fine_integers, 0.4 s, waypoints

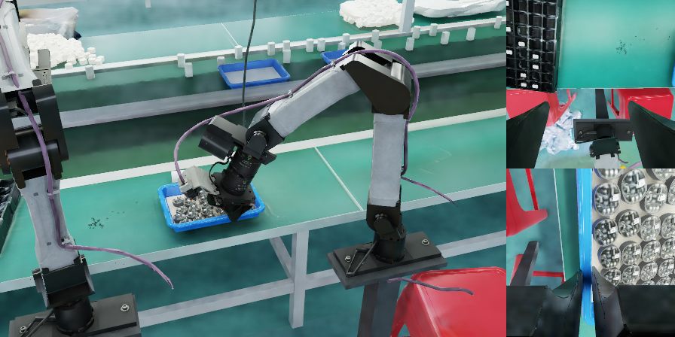R 187 -29 41, 20 37 -91, 98 1 22, 9. L 271 353 317, 47 1 -88, -1 -100 -2, 87. Camera -758 199 808, 80 -23 -55, -29 -96 -1
18653,-2894,4094,-20427,-21458,-6297,880,27133,35253,31698,-30294,306,-7649,8700

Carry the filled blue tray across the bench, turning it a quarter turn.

18979,-3200,2494,-20174,-21758,-6463,0,27137,35253,31704,-30292,308,-7655,8700
